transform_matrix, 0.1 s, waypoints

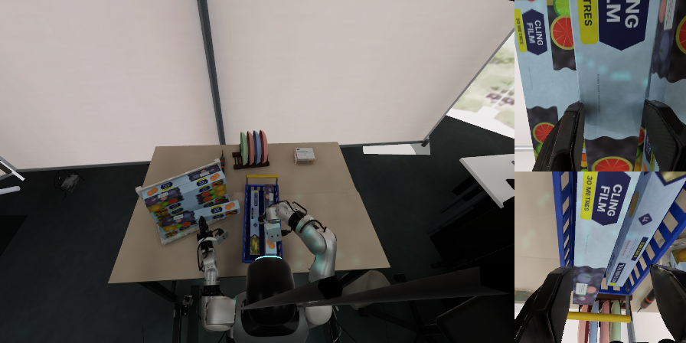R 327 -23 182, 36 3 -93, -12 99 -2, 55. L 354 252 123, 97 26 -2, -1 -2 -100, 39. Camera -87 48 1020, 62 -3 -79, -3 -100 2
right matrix: -0.924 -0.123 0.363 0.327 -0.122 0.992 0.026 -0.023 -0.363 -0.021 -0.932 0.182; gripper: 0.055
left matrix: 0.256 -0.013 0.967 0.354 -0.967 -0.017 0.256 0.252 0.013 -1.000 -0.017 0.123; gripper: 0.039

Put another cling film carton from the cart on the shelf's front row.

right matrix: -0.931 -0.033 0.364 0.330 -0.035 0.999 0.002 -0.029 -0.364 -0.010 -0.931 0.167; gripper: 0.056
left matrix: 0.334 -0.020 0.942 0.361 -0.942 -0.004 0.334 0.260 -0.003 -1.000 -0.020 0.113; gripper: 0.027
